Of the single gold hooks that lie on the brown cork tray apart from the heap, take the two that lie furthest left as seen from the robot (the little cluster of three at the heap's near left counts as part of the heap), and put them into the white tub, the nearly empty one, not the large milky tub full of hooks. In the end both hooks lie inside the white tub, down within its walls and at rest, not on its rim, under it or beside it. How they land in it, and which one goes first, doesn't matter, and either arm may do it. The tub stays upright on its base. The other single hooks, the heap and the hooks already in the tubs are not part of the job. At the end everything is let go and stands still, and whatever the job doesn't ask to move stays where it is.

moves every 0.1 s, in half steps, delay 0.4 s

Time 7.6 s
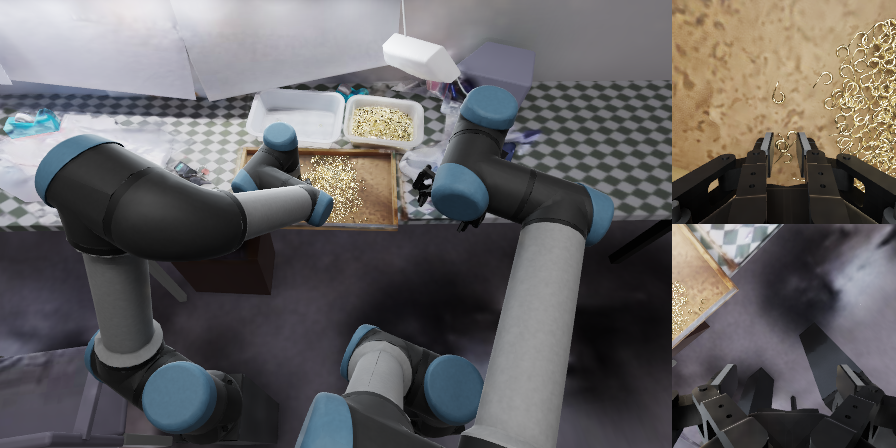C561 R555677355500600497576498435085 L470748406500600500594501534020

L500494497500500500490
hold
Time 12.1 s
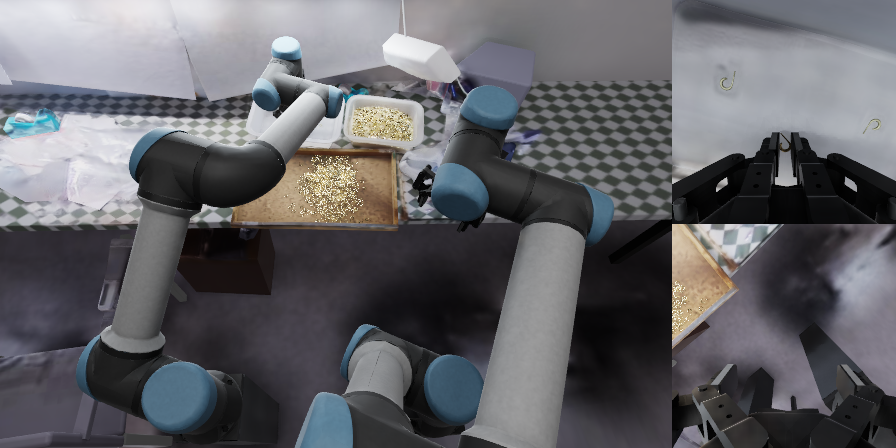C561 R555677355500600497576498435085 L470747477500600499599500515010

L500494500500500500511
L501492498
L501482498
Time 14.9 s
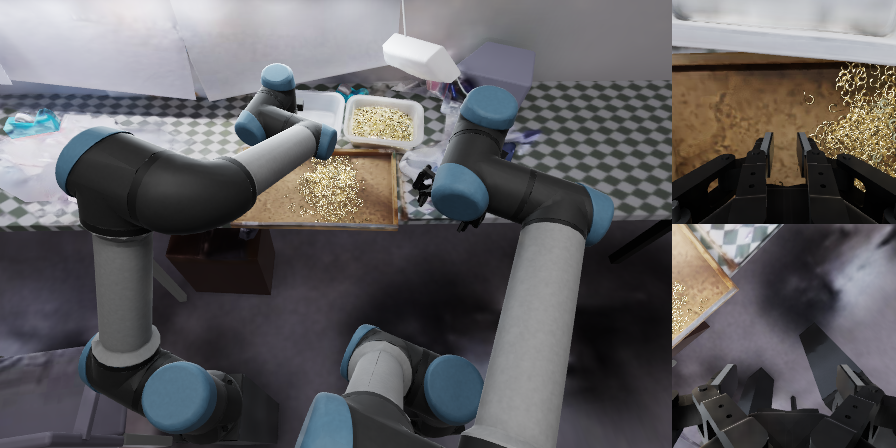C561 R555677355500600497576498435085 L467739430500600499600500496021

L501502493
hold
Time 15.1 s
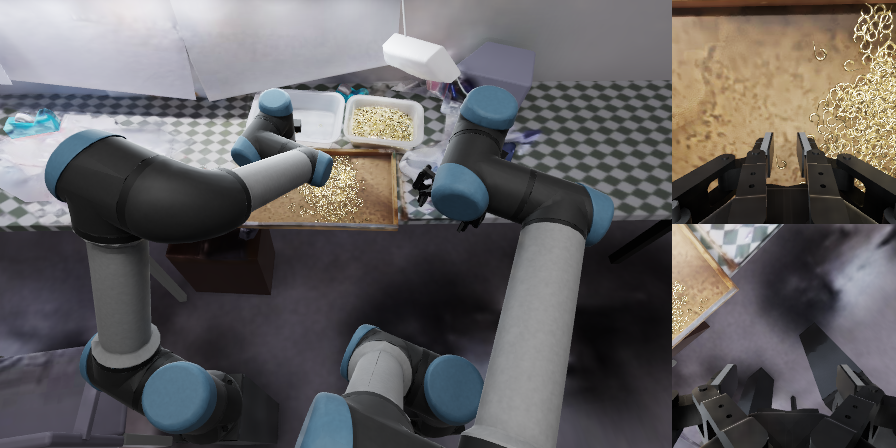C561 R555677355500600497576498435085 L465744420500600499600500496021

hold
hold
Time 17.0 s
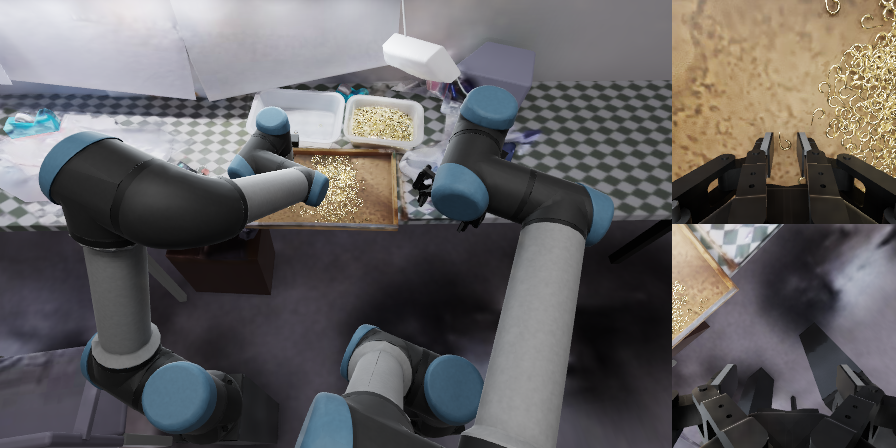C561 R555677355500600497576498435085 L465747416500600500600500496021

L500506500
L500506500
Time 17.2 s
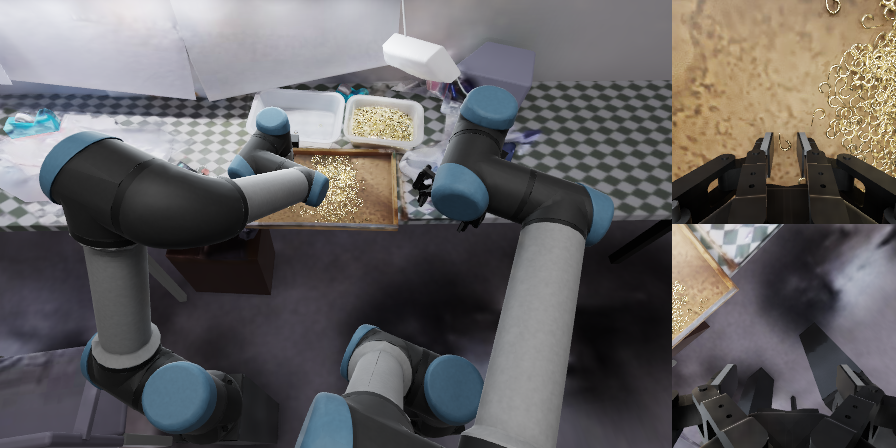C561 R555677355500600497576498435085 L465748416500600500600500496021

L500500500
hold
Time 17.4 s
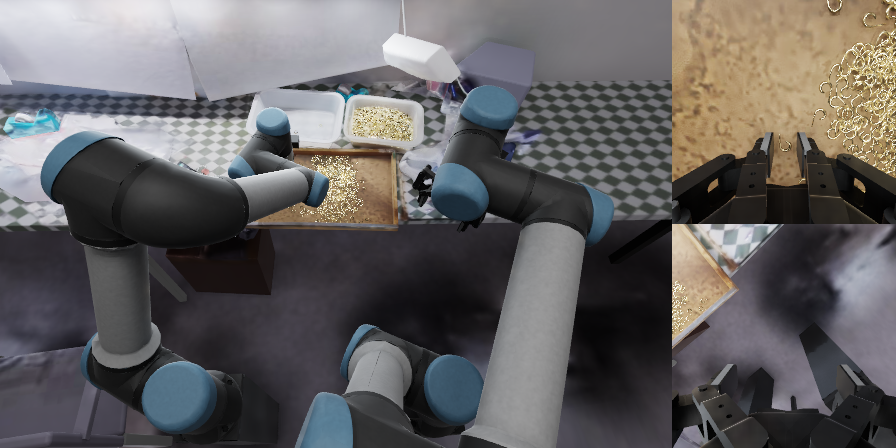C561 R555677355500600497576498435085 L465748416500600499600500496021

L500498500
hold
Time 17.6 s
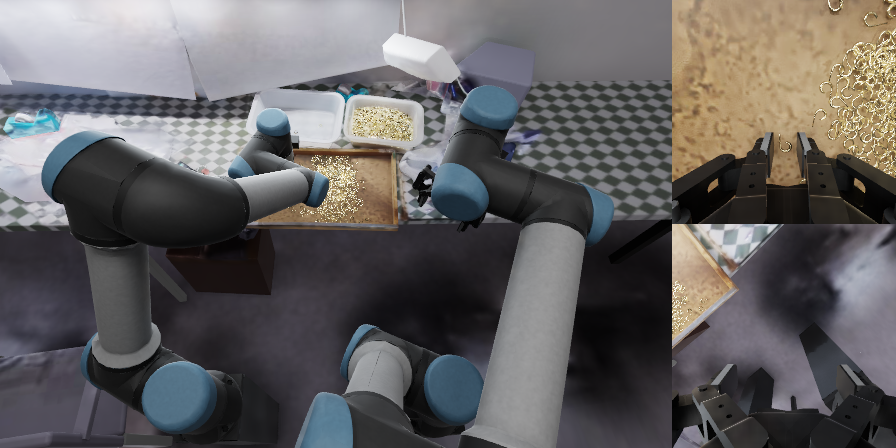C561 R555677355500600497576498435085 L465748416500600499600500496021

L500498500500500500479
L500498500500500500479
L500498500500500500479
L501498498500500500491
L500498500500500500490
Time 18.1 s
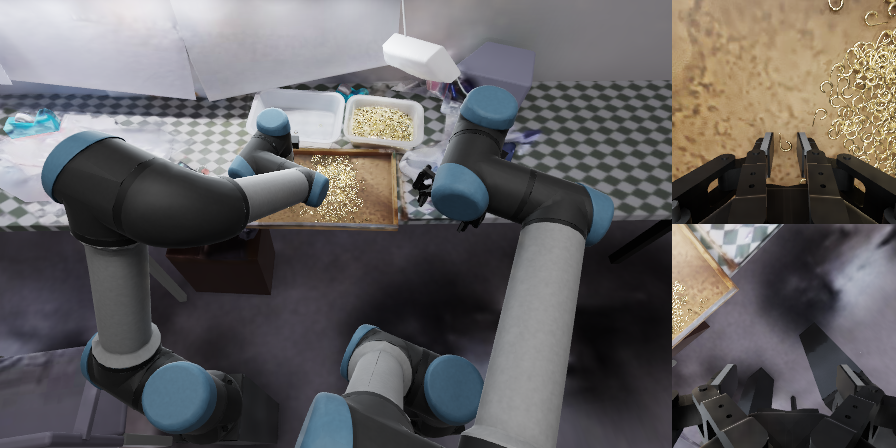C561 R555677355500600497576498435085 L465748416500600499600500496020

L500498500500500500490
hold
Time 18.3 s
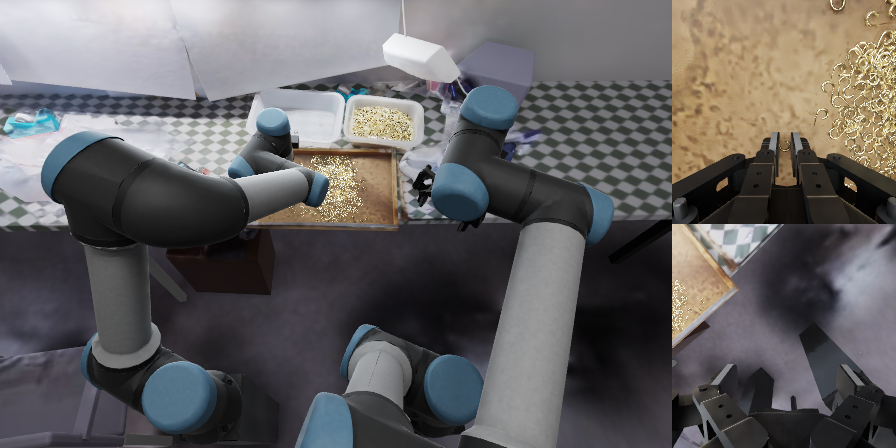C561 R555677355500600497576498435085 L465748416499600499600501496010

hold
hold
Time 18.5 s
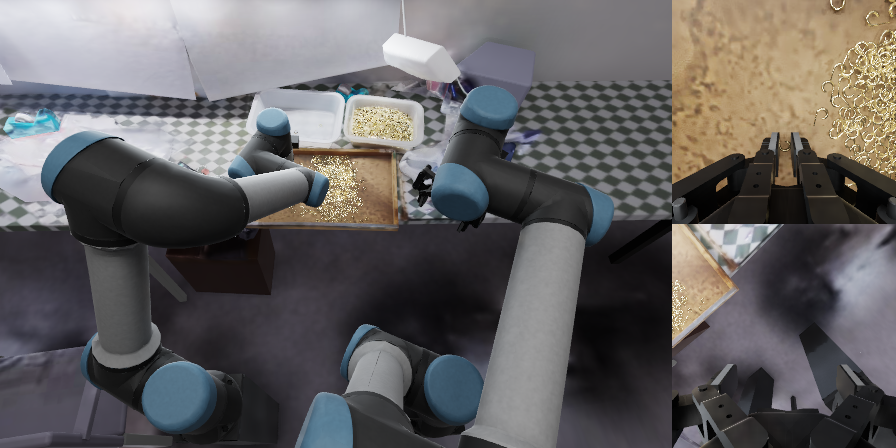C561 R555677355500600497576498435085 L465748416499600499600501496010

hold
hold
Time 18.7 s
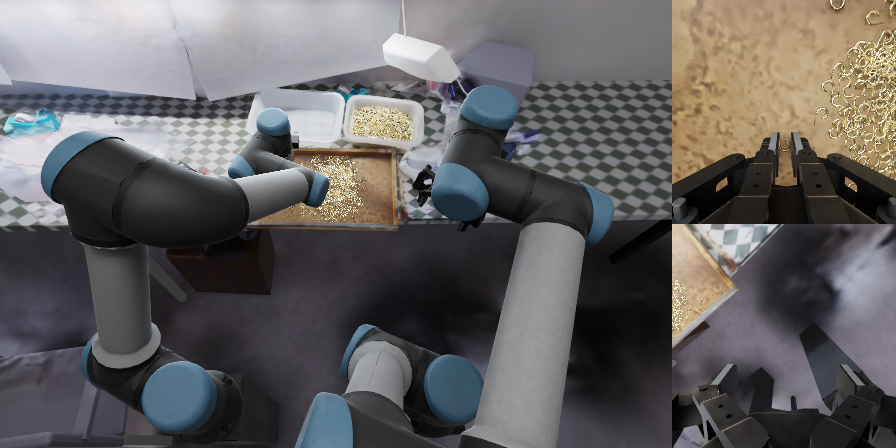C561 R555677355500600497576498435085 L465748416499600499600501496010

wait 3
L501486506
L503474510501500498490
L507450533
L510436554
L513428574
L512436576
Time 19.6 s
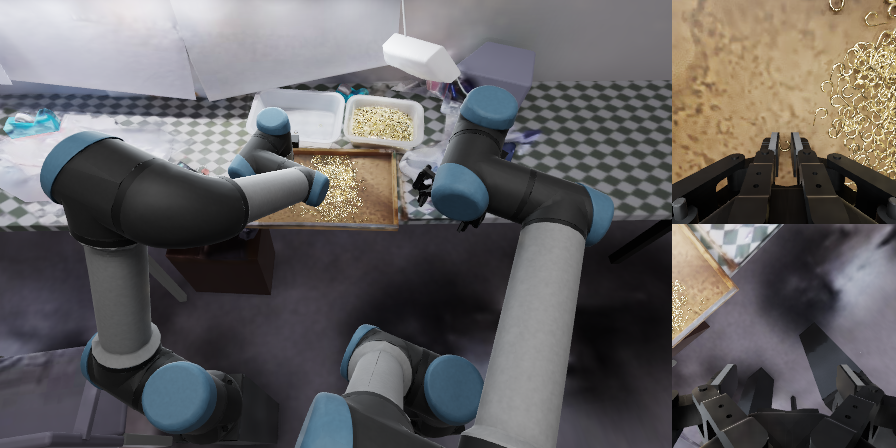C561 R555677355500600497576498435085 L465746417500600499600500496010

L512442578
L513444580
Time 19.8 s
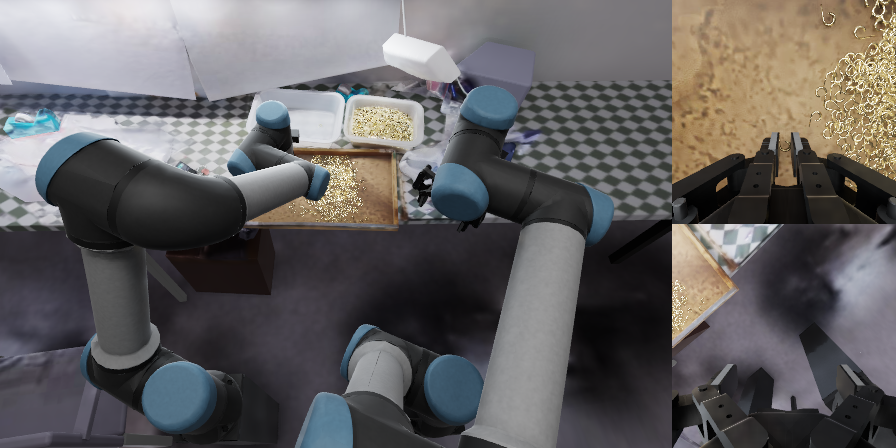C561 R555677355500600497576498435085 L466740421500600500600500496010

L515446581
L514450582
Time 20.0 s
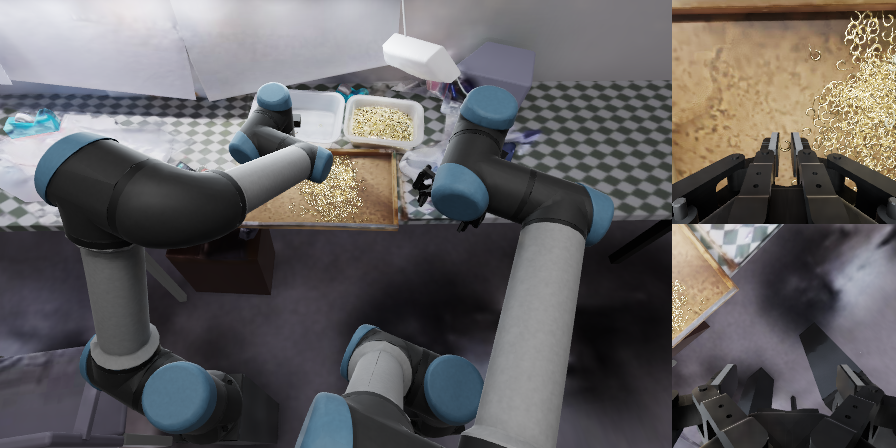C561 R555677355500600497576498435085 L467734428500600500600500496010

L514452582
L512452584
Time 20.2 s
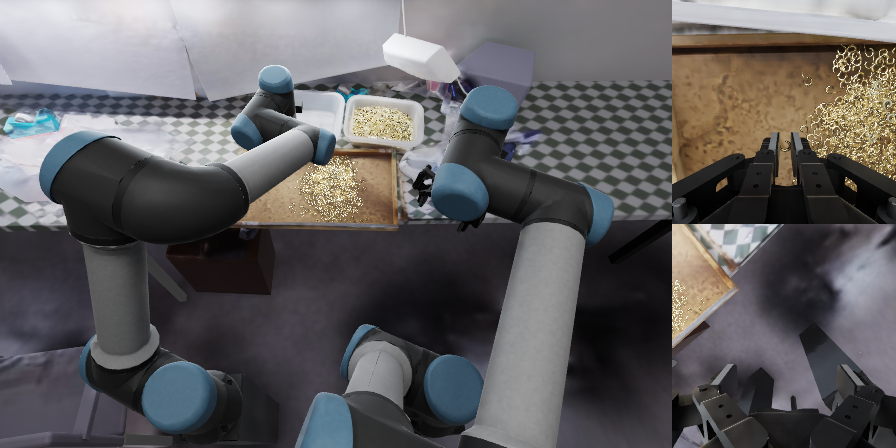C561 R555677355500600497576498435085 L469728435500600500600500496010

L509462569
L508474555
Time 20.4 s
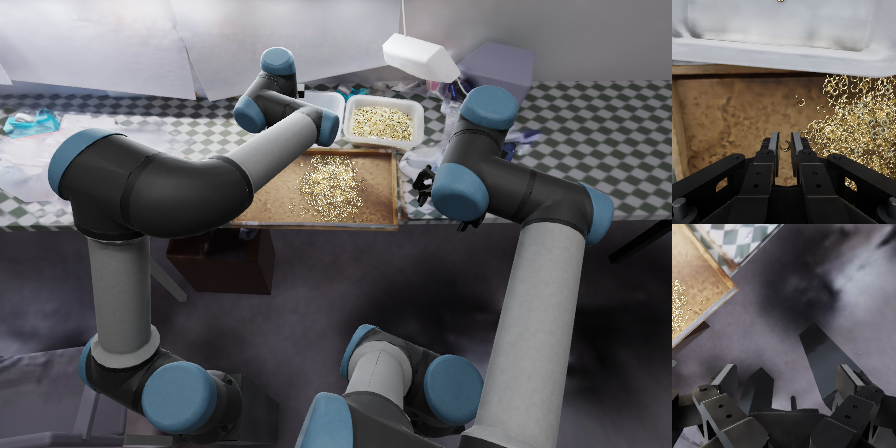C561 R555677355500600497576498435085 L470722443500600500600500496010

L503492528
L500502513
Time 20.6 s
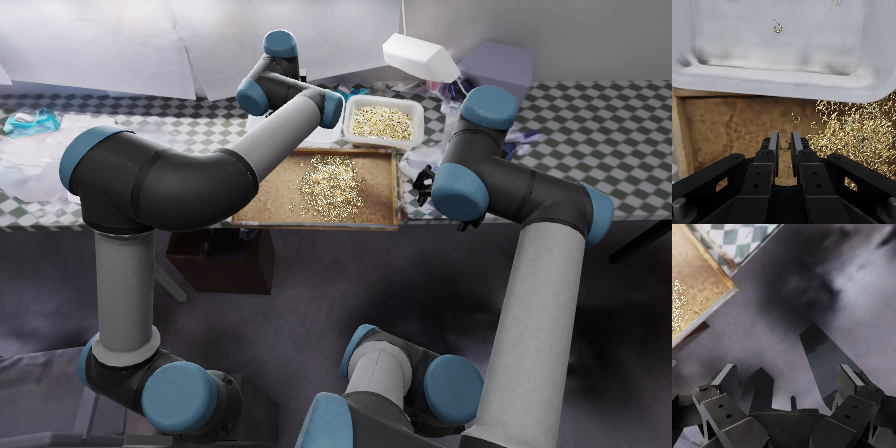C561 R555677355500600497576498435085 L472717451500600500600500496010

L497510500
L500510500
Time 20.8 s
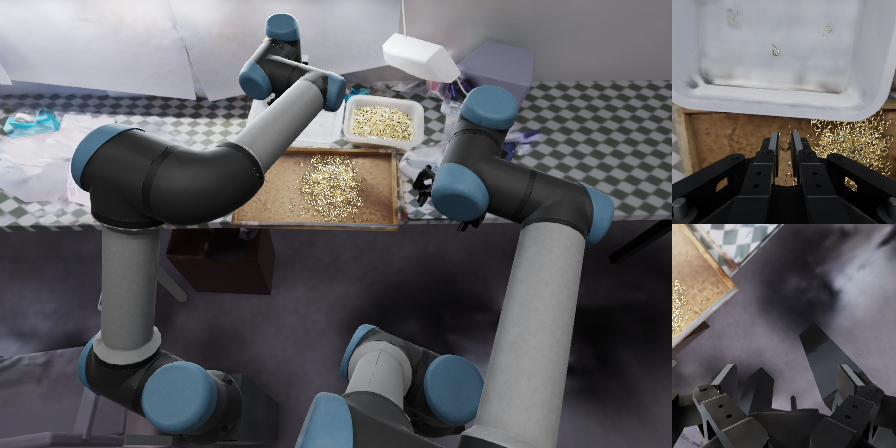C561 R555677355500600497576498435085 L472713456500600500600500496010

L500510500
L500506500
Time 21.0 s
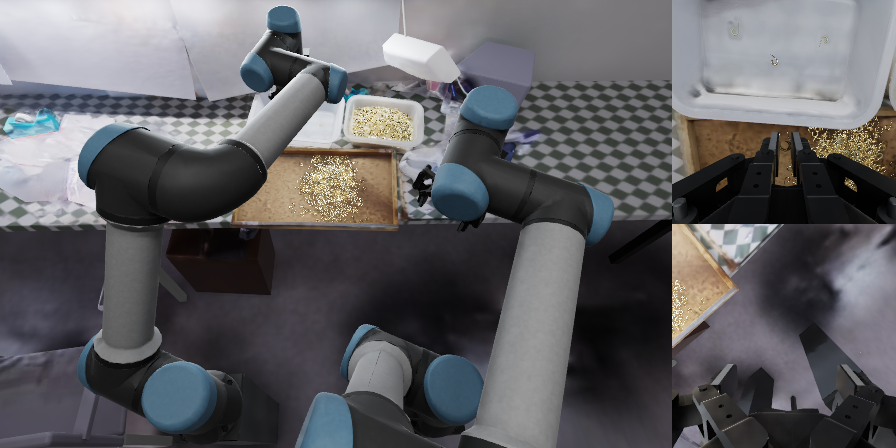C561 R555677355500600497576498435085 L473712457500600500600500496010

hold
hold
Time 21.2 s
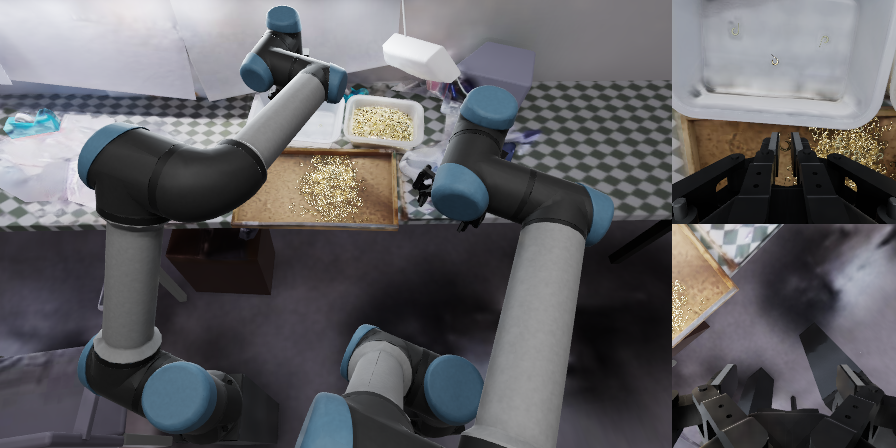C561 R555677355500600497576498435085 L473713457500600500600500496010

hold
hold
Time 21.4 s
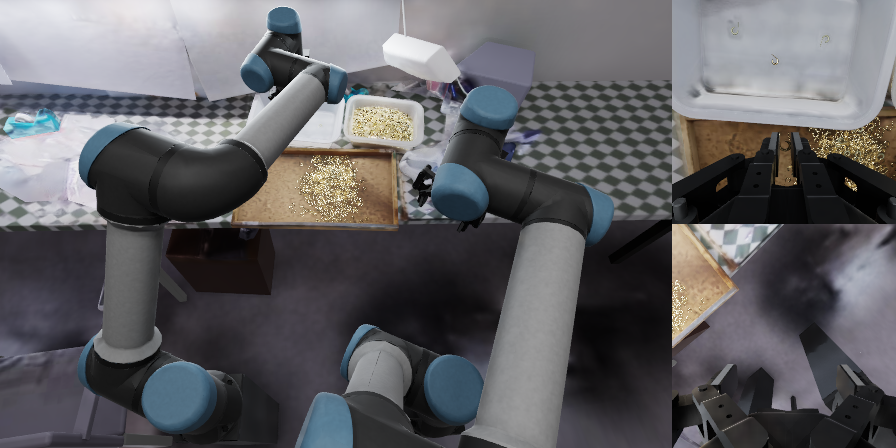C561 R555677355500600497576498435085 L473713457500600500600500496010

hold
L502518514
L510564546
L517620582
L518660599
L513664587
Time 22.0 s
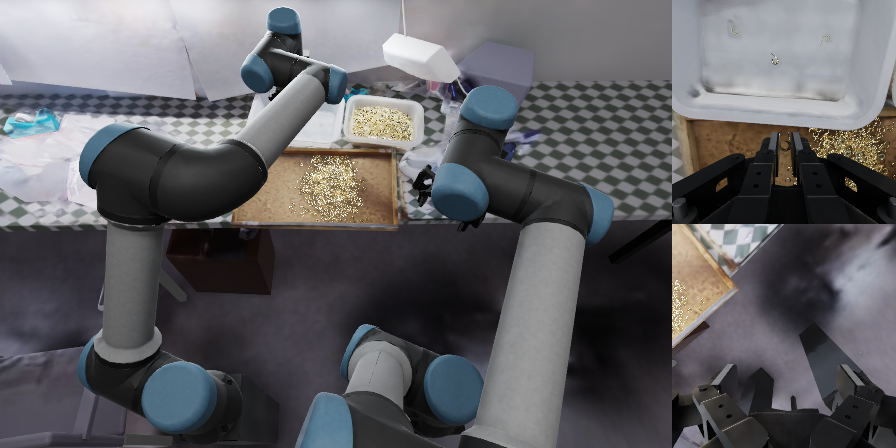C561 R555677355500600497576498435085 L473714458500600500600500496010

L507622559
L502558527
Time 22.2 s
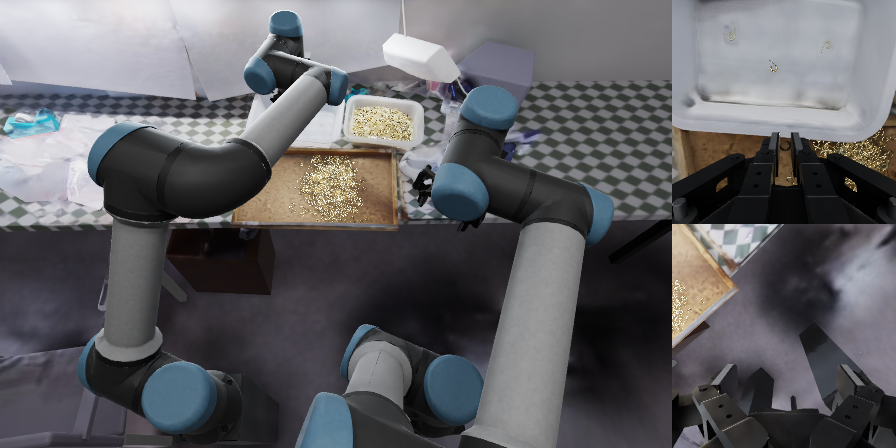C561 R555677355500600497576498435085 L474723465500600500600500496010

L499512507
hold
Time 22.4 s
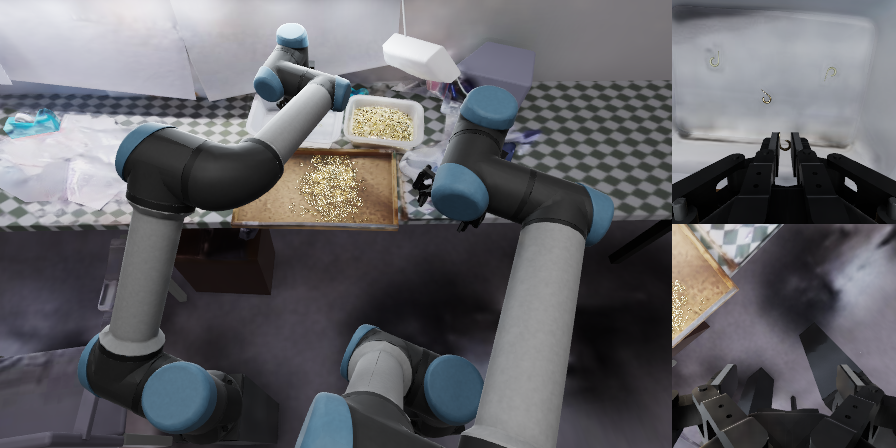C561 R555677355500600497576498435085 L476739473500600500600500496010

hold
hold
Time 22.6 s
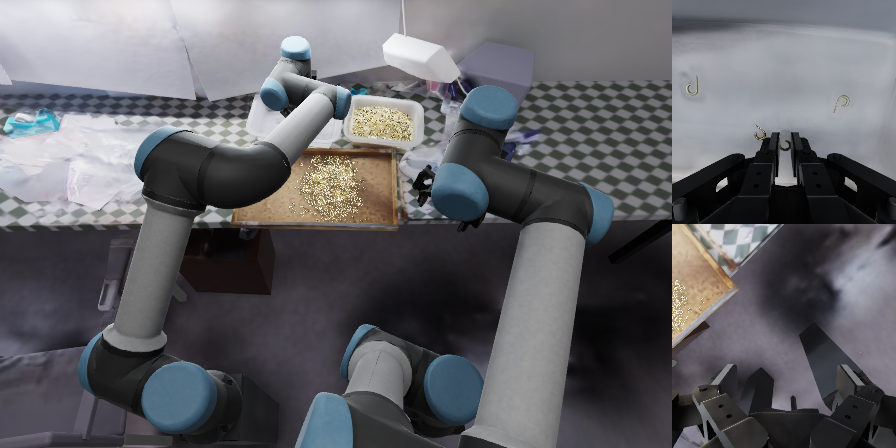C561 R555677355500600497576498435085 L476747477500600499600500496010

L500496500500500500525
L500496500500500500525
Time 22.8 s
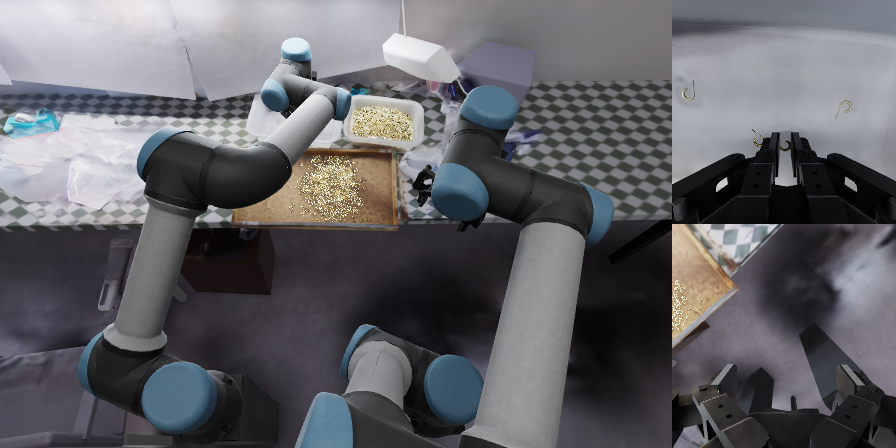C561 R555677355500600497576498435085 L476747477500600499600500496010

L500494500500500500525
L502492501502500501515
L501482498
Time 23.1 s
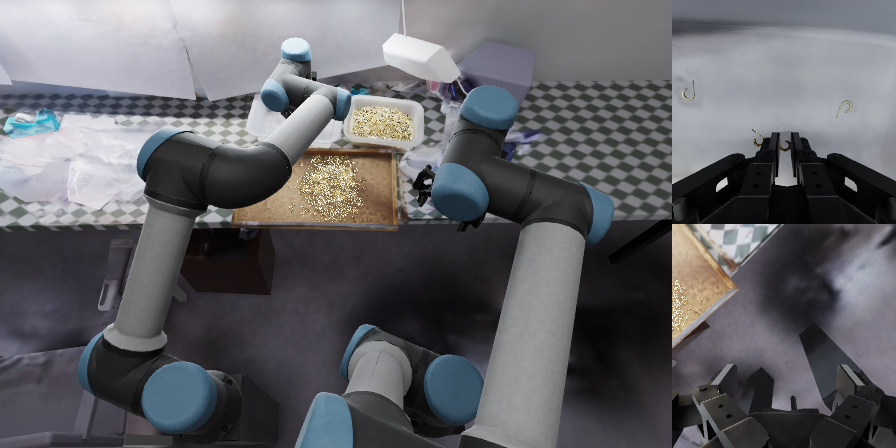C561 R555677355500600497576498435085 L476747476500600499600500496010

L500474497
L500444484
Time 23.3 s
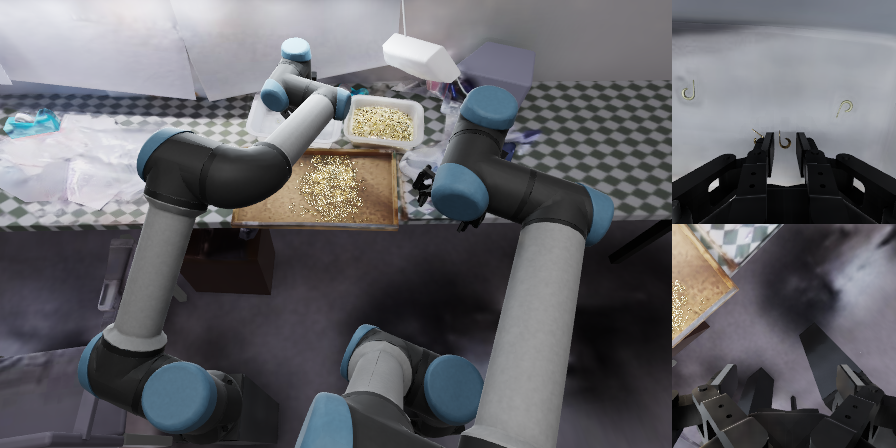C561 R555677355500600497576498435085 L476747476500600499600500496033

L501420473
L501402460
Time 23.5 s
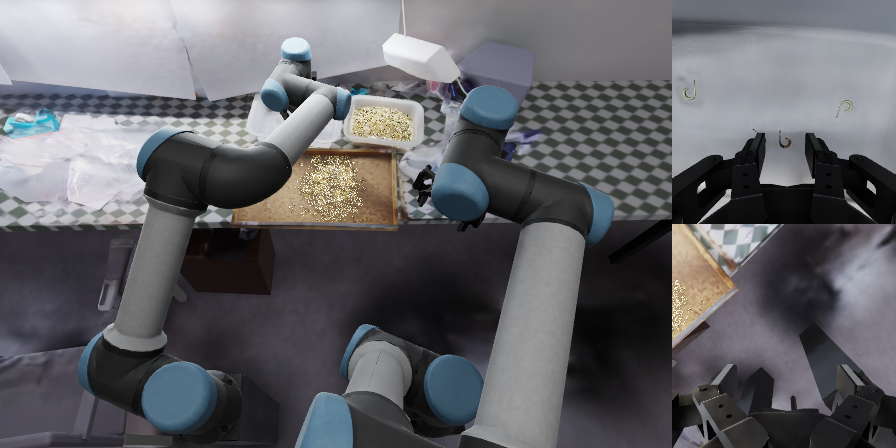C561 R555677355500600497576498435085 L476746477499600500600500496035

L502404456
L501406450
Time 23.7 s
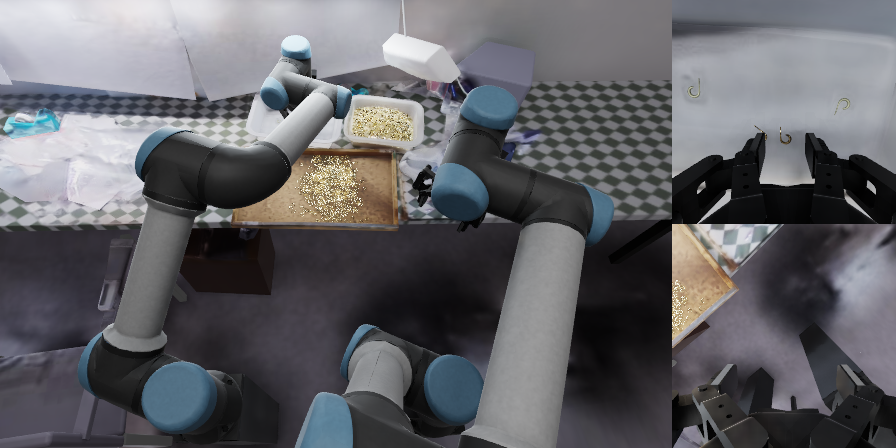C561 R555677355500600497576498435085 L476743476500600500600500496035

L503408448
L502422456
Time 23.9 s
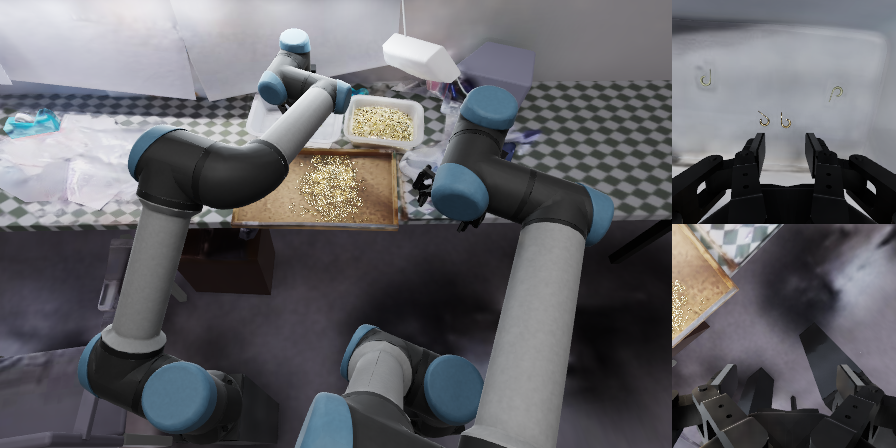C561 R555677355500600497576498435085 L475734473500600500600500496035

L502438466
L501466480
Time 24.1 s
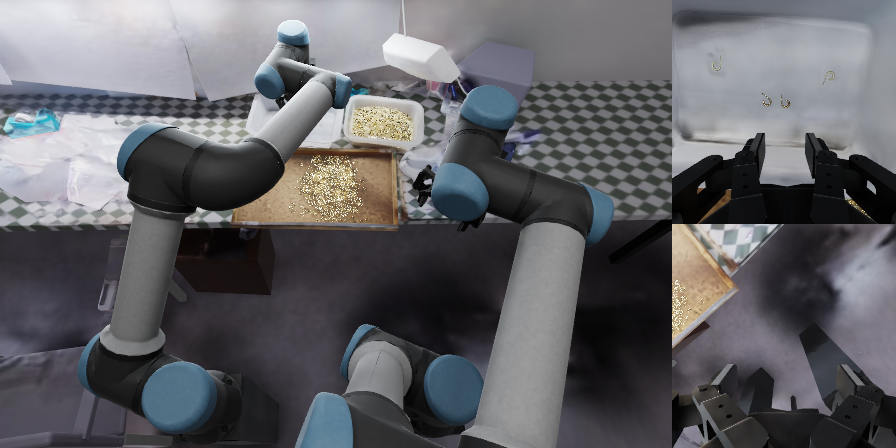C561 R555677355500600497576498435085 L475726468500600500600500496035

L503486490
L502498497
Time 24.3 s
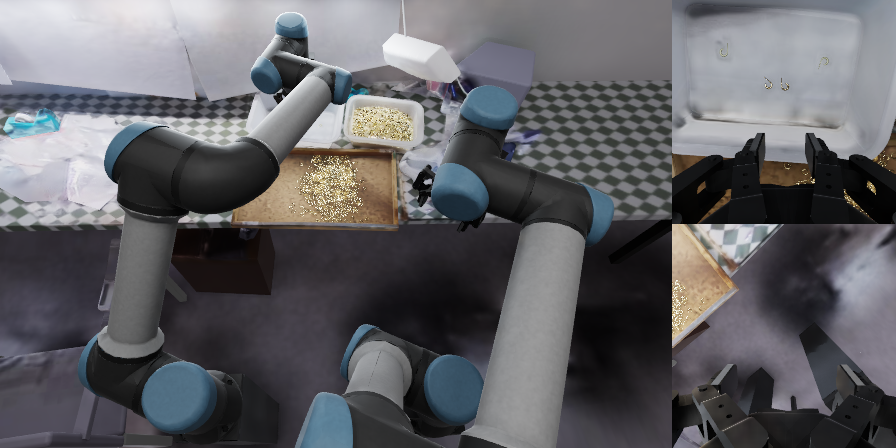C561 R555677355500600497576498435085 L475718464500600500600500496035

L504498498
L501498498
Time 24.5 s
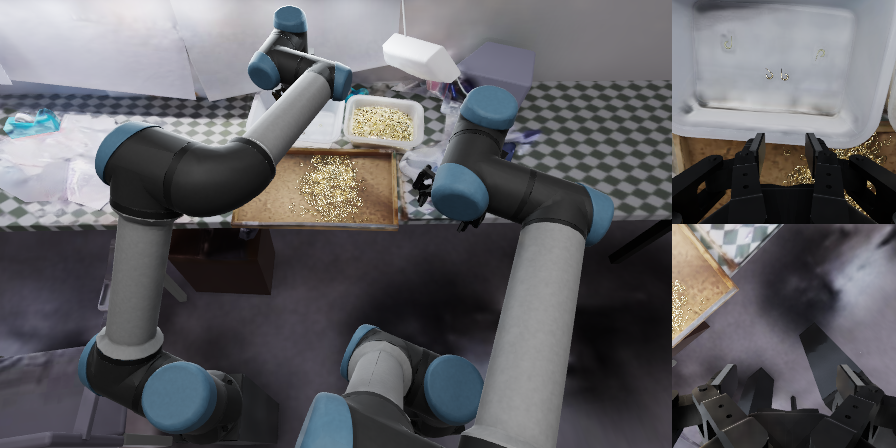C561 R555677355500600497576498435085 L475714462500600500600500496035

L501498498
hold
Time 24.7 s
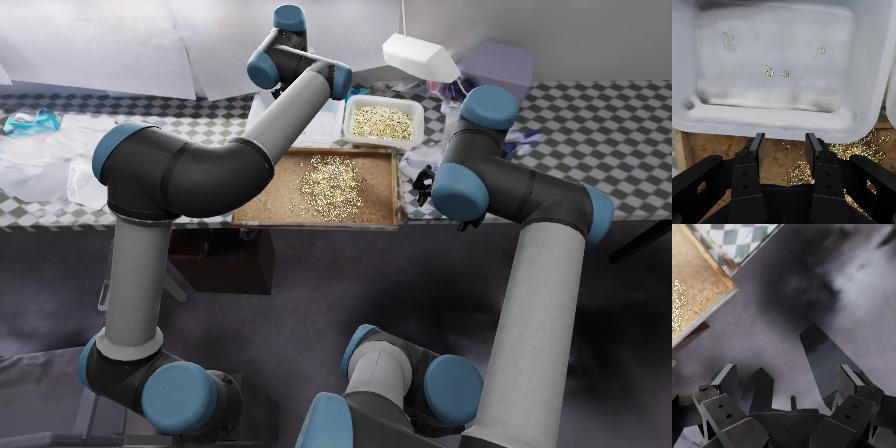C561 R555677355500600497576498435085 L475714462500600500600500496035

hold
hold
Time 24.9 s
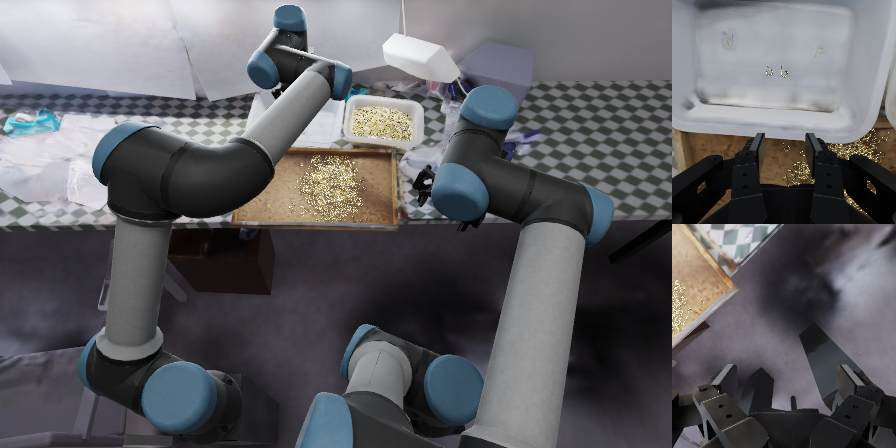C561 R555677355500600497576498435085 L475714462500600500600500496035

hold
hold
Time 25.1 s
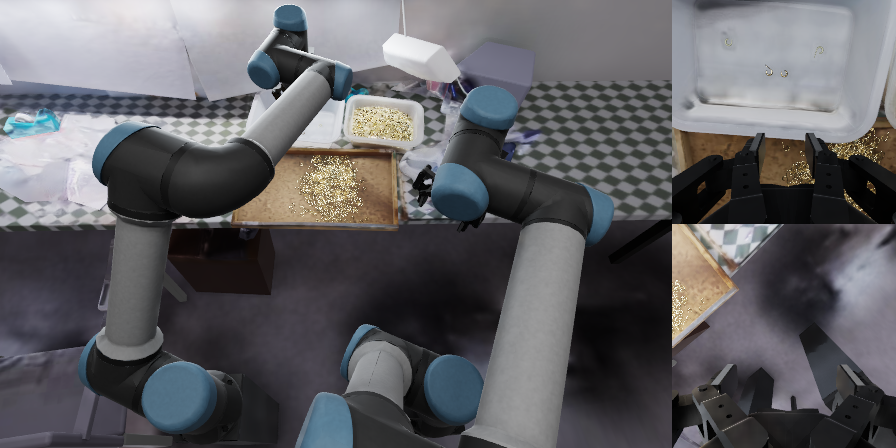C561 R555677355500600497576498435085 L475714462500600500600500496035

hold
hold
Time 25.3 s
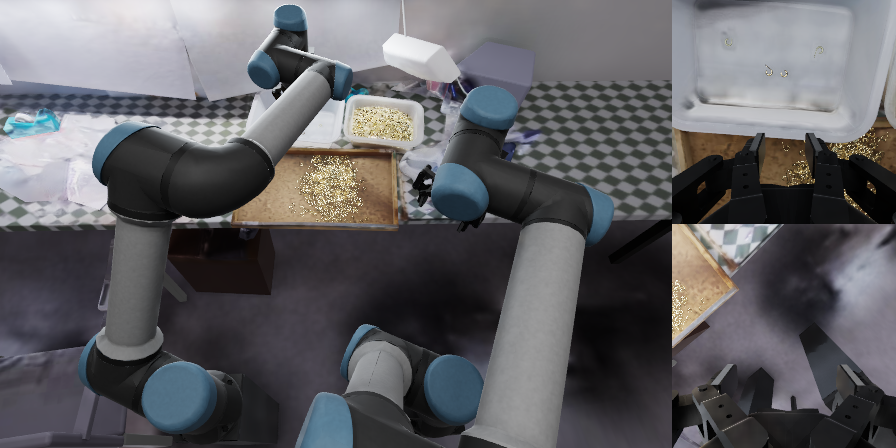C561 R555677355500600497576498435085 L475714462499600500600501496035

hold
hold
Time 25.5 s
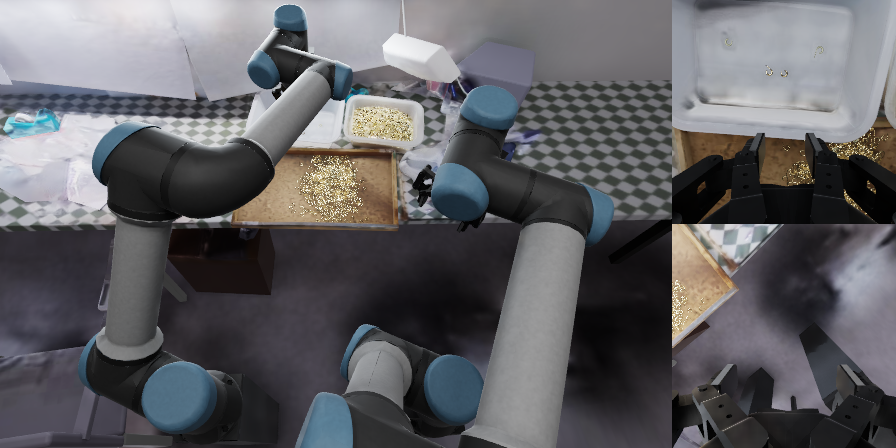C561 R555677355500600497576498435085 L475714461499600500600501496035

hold
hold
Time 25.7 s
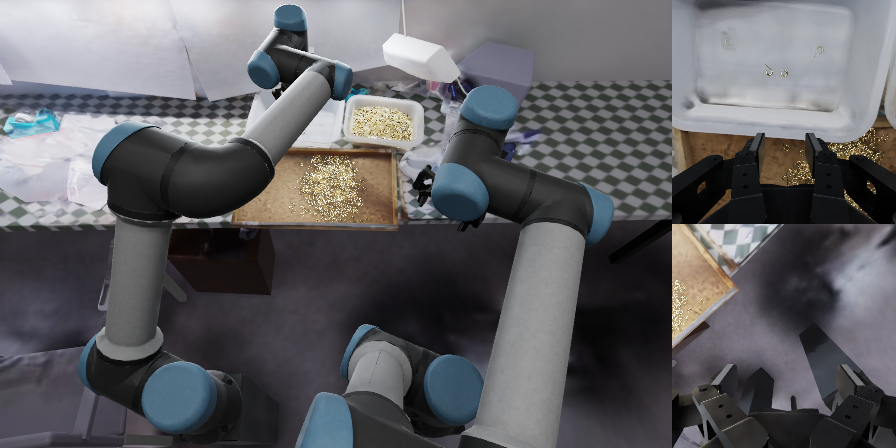C561 R555677355500600497576498435085 L475714461499600500600501496035

done
